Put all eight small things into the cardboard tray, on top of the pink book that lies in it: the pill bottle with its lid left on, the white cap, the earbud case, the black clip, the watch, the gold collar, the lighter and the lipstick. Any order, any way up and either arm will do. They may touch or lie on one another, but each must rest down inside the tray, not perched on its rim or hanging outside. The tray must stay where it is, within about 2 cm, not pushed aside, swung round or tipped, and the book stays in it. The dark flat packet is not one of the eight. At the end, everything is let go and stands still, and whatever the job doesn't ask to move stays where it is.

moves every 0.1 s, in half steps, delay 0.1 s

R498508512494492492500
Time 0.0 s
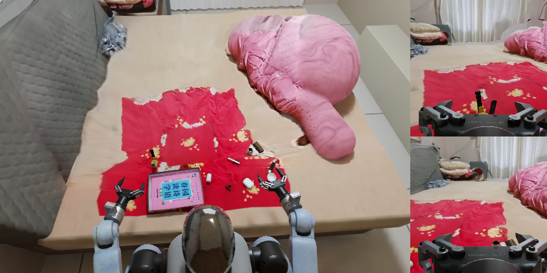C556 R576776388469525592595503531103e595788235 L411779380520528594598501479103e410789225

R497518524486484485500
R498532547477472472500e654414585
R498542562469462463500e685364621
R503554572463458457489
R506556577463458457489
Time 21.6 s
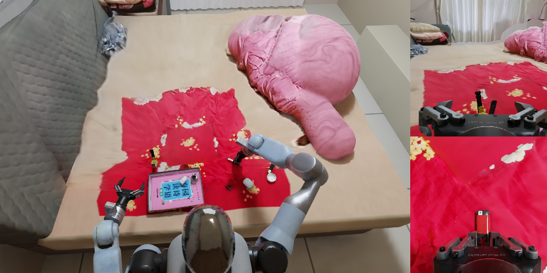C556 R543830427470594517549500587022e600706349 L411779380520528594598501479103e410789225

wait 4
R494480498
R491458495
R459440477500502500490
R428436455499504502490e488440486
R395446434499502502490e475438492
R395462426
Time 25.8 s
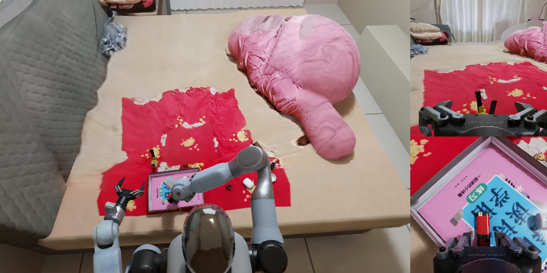C556 R452825368473594521563500578036e552709364 L411779380520528594598501479103e410789225

R588444514495498494500e600472487
R623460521492500491500
R627472516492498491500
R638486521493500489508
R639492517494500492508e589440450
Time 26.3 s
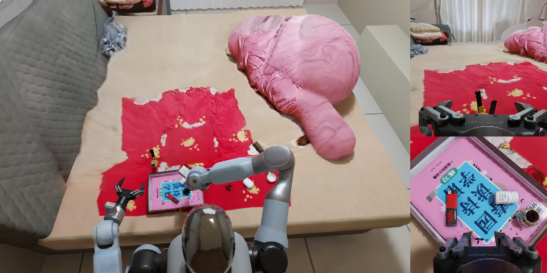C556 R478814374479596516562501579037e575701359 L411779380520528594598501479103e410789225

R638494519495500494512e585436440
R645494523496500493508
R642500520495500494509
R642502522497500495506e544432432
R635506518497500495500e537446440
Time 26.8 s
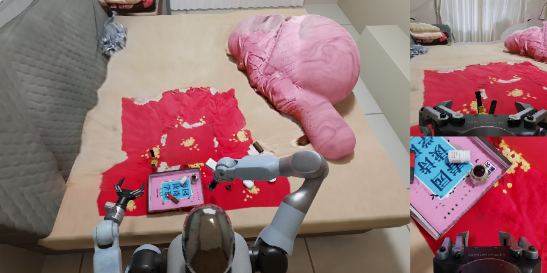C556 R512813379483598512561501579051e595689344 L411779380520528594598501479103e410789225

R626508520497502495500
R590510513
R561510512e502478480
R528504504e483474493
R515500505
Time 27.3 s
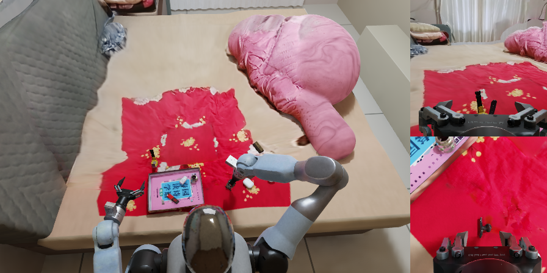C556 R535815383485598510561501579054e602682335 L411779380520528594598501479103e410789225

hold
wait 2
R496522501501502498500
R493542502
R492558500498504499500e450504541
R491562503e440502545
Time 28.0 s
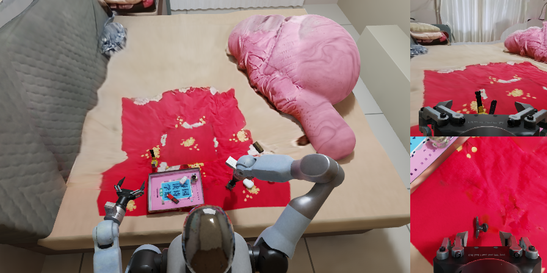C556 R535819384486598511562500578054e599682337 L411779380520528594598501479103e410789225

R499552504
R500538500
R499518502500500500460e464490514
R500508500500500500460e460478509
R504500501501500498460
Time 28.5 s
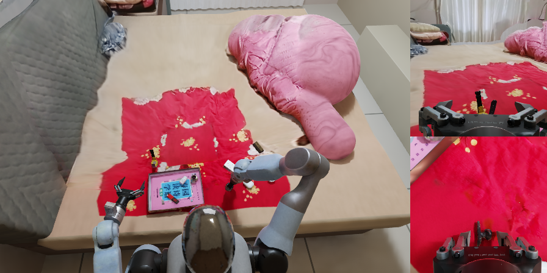C556 R533829384486598511563500578035e589682344 L411779380520528594598501479103e410789225

R502500499500502500475
R501500498500500500478
R501500498500500500478
R501500498498500499478
hold
hold
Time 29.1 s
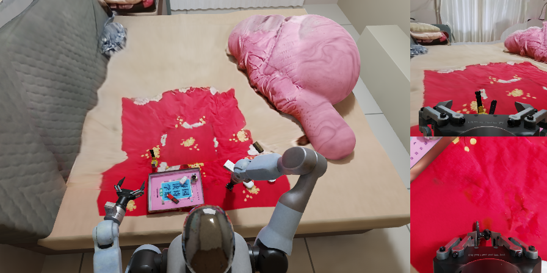C556 R534829384486598511563500578023e586680344 L411779380520528594598501479103e410789225

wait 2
R498482499
R496462499
R467438492
R441426482e449434470
R408434474e422436480
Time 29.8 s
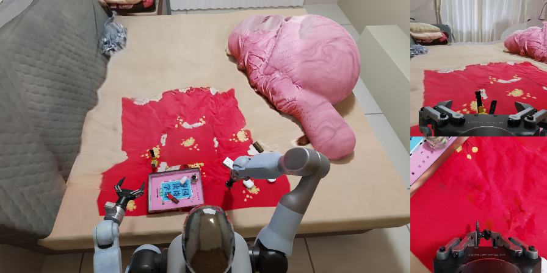C556 R530821383487599510564501577023e584675341 L411779380520528594598501479103e410789225

R395448468
R384468461
R380480461
R378496461
R377504465501496502490e445530536
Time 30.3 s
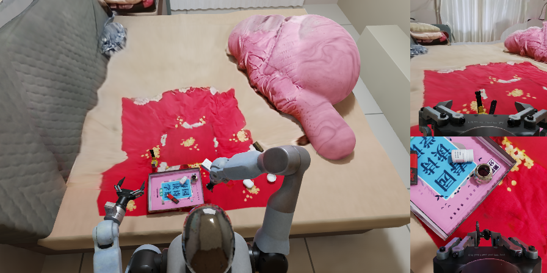C556 R503811375487599510564500577023e564667341 L411779380520528594598501479103e410789225

R392524469e463554552
R405542469
R445560481
R481566494e507580552
R504554501e535582548
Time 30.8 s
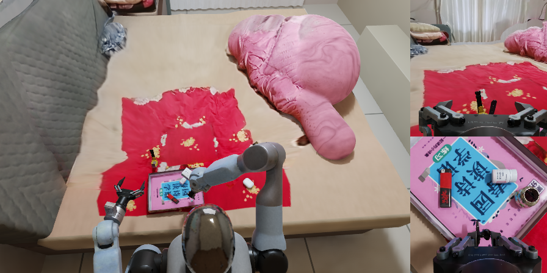C556 R482820369486598511562500578023e552677350 L411779380520528594598501479103e410789225

R496540493
R492518498498498499515
R498506501500498500515e526536516
R499500504500500500513e531532514
R497500495499500502505
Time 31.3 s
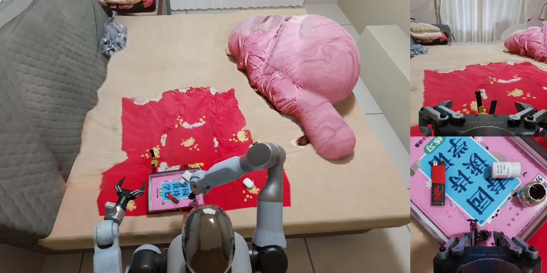C556 R483827370487599511562500578034e557689357 L411779380520528594598501479103e410789225

R495498496
hold
hold
hold
R500480500
R498458499
